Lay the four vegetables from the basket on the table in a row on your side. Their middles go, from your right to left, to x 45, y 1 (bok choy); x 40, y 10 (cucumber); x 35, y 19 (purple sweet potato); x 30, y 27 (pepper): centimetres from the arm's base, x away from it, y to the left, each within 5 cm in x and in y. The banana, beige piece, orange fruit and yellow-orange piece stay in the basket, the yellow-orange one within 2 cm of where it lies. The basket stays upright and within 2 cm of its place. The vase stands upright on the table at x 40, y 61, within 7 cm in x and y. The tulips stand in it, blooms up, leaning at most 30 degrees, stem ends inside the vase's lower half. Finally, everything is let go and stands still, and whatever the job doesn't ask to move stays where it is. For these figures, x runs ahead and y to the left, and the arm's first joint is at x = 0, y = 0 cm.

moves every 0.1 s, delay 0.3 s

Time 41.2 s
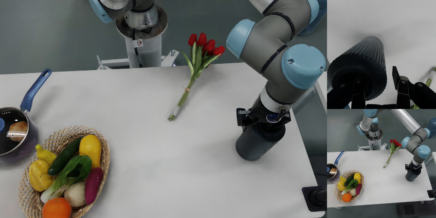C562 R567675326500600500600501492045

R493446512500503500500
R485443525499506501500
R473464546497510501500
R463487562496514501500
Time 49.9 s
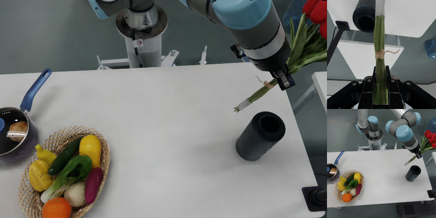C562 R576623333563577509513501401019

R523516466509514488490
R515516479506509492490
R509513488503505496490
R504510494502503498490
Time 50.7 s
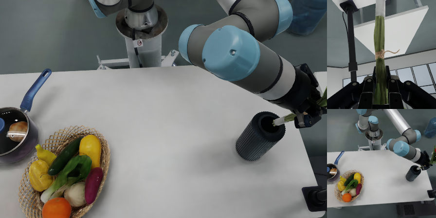C562 R588622315580560501489517402019

R500503500
hold
hold
hold
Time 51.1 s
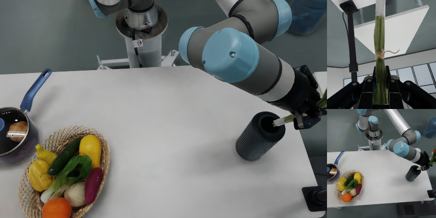C562 R588623315580559501488517402019

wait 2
R499505501
R498511502
R496519504
R495525505
R494532507
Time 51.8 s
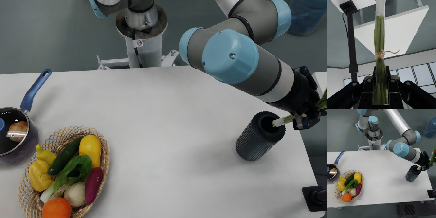C562 R588624315580560501488518402019

R493537508
R492545509
R492551509
R491557509
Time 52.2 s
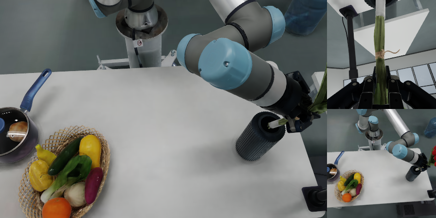C562 R587630316580560501488518402019

R491562509
R491558509
R492553509
R493543507
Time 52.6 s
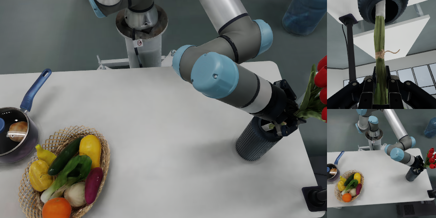C562 R585644319580560501488517402019

R494534506
R496523504
R498514503
R499507502
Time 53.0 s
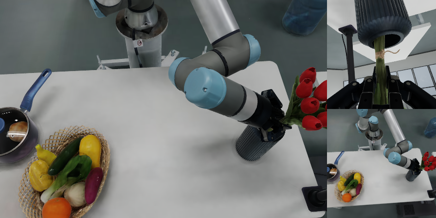C562 R583655321580560501488517402019

R499503501
hold
hold
hold
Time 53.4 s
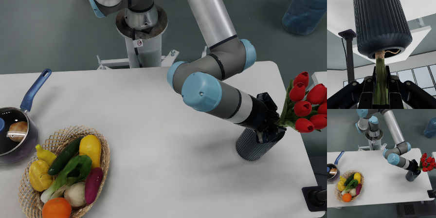C562 R582659321580560501488517402019

hold
R500500500500500500535
R500500500500500500535
R501500500500500500535
R501500500500500500535
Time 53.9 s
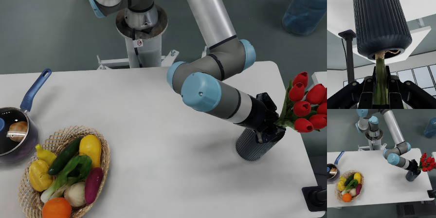C562 R582659321580559501488517402019

R496496500500500500524
R491491500500500500508
R480481499
R469471499
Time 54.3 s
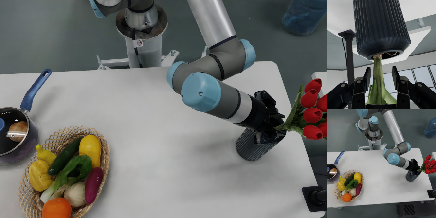C562 R582659321580559501488517402053

R452464497501502501500
R437461495503505502500
R422475490507512506500
R412490485511519509500
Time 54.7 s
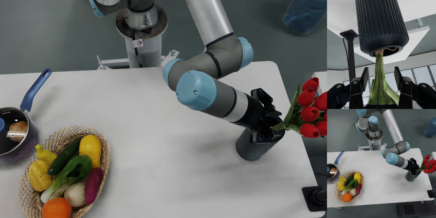C562 R577655321580560501488518402054

R405506482514525512500
R402516479516529514500
R400522478517531514500
R399525477517532515500
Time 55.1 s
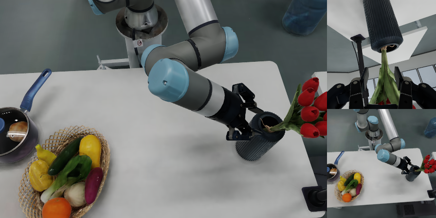C562 R561650319578563497479522405054

R398526477517532515500
R398527477518532515500
R398527477518532515500
R398526477518533515500
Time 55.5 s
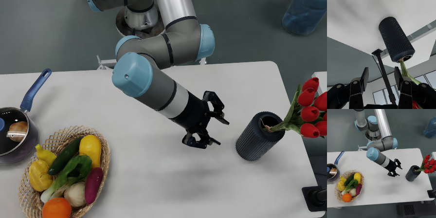C562 R534656313566574488450531419054

R398527477518533515500
R398529477518533515500
R399528477518533515500
R399528477518532515500
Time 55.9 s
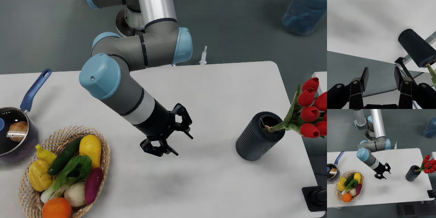C562 R512662308554582484430534438054

R399529477518532515500
R400529477518532515500
R403531478517531515500
R407532479517531515500
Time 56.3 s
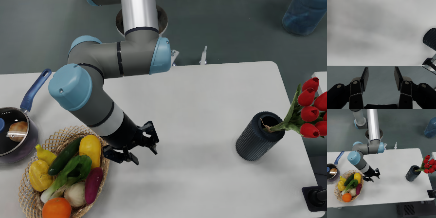C562 R488669302539591484412532465054

R417533482515527513500
R427534484514525512500
R444530487511519509500
R458526490508515507500
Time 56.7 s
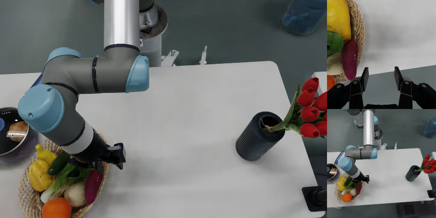C562 R465676297524597490403523493054

R473518494505510505500
R484511496503506503500
R491506498502503502500
R495503499
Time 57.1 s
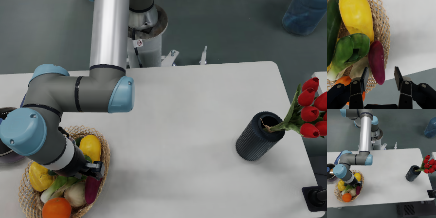C562 R450684294514599496402515512054

R497501499
R499501500
R499500500
hold
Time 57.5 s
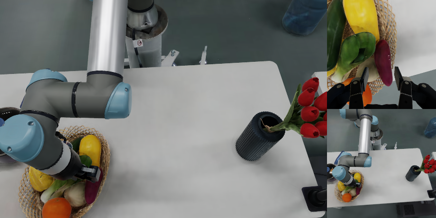C562 R447686293512599498402512516054

hold
R501505500
R502510500
R503518499
R504525500
R504529500
R505531500
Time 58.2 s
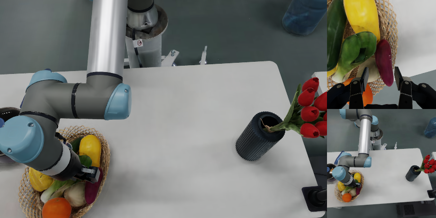C562 R447687293512599498402512517054

R505529500
R504527500
R504520500
R503514500
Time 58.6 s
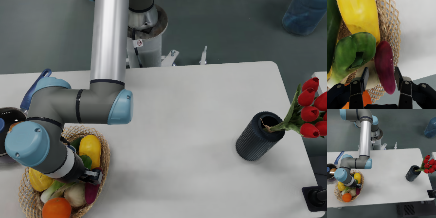C562 R448694293512599498402512517054

R502508500
R502505501
R501503501
R501502501
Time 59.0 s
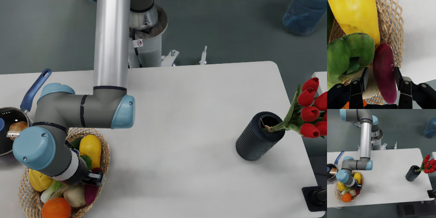C562 R448698292512599498402512517054

hold
hold
hold
hold
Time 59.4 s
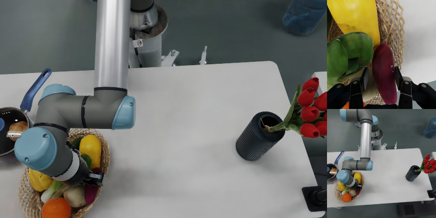C562 R448699293512599498402512517054

hold
R500499500500500500460
R500499500500500500460
R500499500500500500460
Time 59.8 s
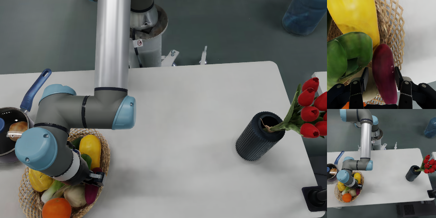C562 R448699293512599498402512516054

hold
R500499499500500500460
R500499499500500500461
R500499499500500500461
